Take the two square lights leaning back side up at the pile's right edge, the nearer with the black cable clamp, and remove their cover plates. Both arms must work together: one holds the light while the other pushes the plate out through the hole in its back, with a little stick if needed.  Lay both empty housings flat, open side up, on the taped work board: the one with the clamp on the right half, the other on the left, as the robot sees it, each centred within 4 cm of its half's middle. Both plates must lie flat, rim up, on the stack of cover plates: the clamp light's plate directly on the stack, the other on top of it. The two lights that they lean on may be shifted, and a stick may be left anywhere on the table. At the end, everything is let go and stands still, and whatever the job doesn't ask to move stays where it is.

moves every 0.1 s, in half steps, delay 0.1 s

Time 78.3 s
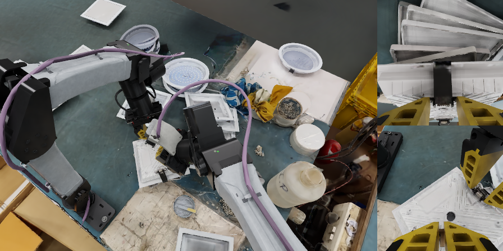C563 R479640306430568522535506593004 L472651320523587457596487526024

R514450503514500503497
R512452504514500503497
R512452504514500503497
R514454503513500502496
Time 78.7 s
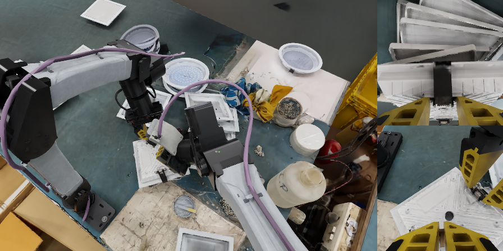C563 R479640306430567522535505594004 L472651320523587456596487526024

R512458504513500502496
R509474504507500500497
R504492502
R500506500
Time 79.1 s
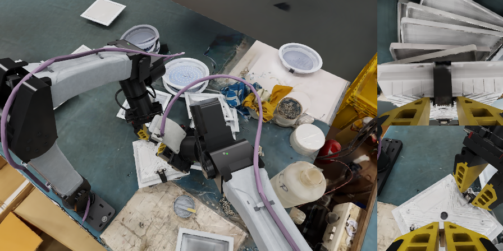C563 R480633306429565526535500594004 L472651320523587456596488526024

R498506501
R498506501
R498506501
R498506501
R498506501
R499506503
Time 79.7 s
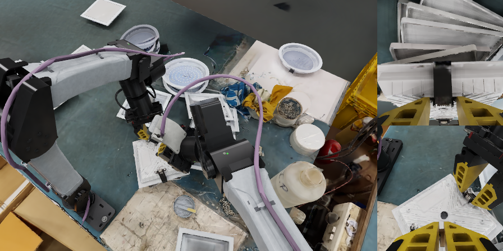C563 R480633306429565526535500594004 L472651320523587456596488526024

R498506501
R498508501
R498510501
R500510500
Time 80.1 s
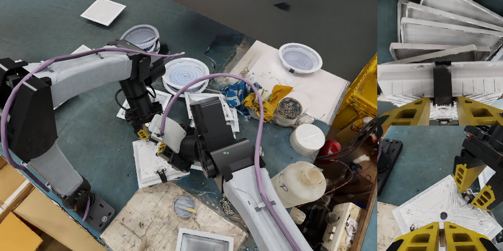C563 R480633306429565526535500594004 L472651320523587456596488526024

R501508502
R501506502
hold
hold
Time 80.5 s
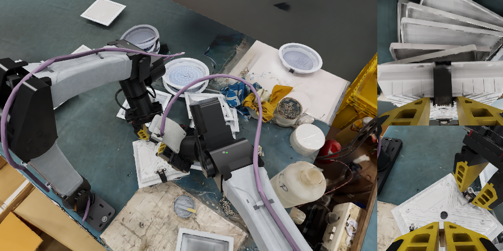C563 R480634306429566526535501594004 L472651320523587456596488526024

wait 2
R487502506 L500496500
R476506510 L500494500
R470512516 L500494500
R463516513
